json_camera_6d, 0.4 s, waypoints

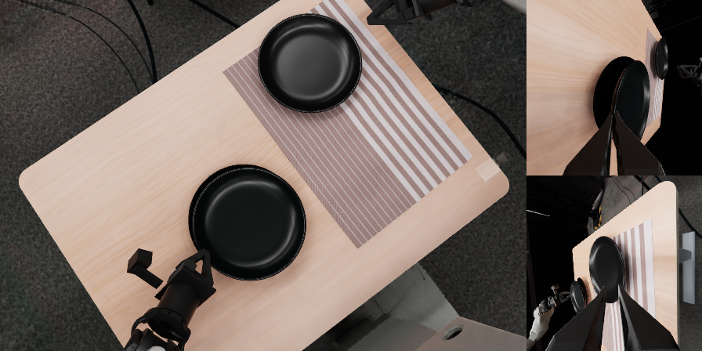R 214 -300 892, -81 19 55, 52 -19 83, 19. L -106 145 832, 27 -55 79, 56 -58 -59, 4. Camera 917, 1 -16 -99
{"right": {"position": [0.214, -0.300, 0.892], "rotation": [-0.266, -0.963, -0.053, 0.518, -0.189, 0.834], "gripper": 0.019}, "left": {"position": [-0.106, 0.145, 0.832], "rotation": [-0.785, -0.599, -0.156, 0.559, -0.578, -0.594], "gripper": 0.004}}

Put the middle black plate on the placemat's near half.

{"right": {"position": [0.214, -0.300, 0.892], "rotation": [-0.266, -0.963, -0.054, 0.518, -0.190, 0.834], "gripper": 0.020}, "left": {"position": [0.028, 0.050, 0.835], "rotation": [-0.675, -0.730, -0.103, 0.556, -0.412, -0.722], "gripper": 0.000}}
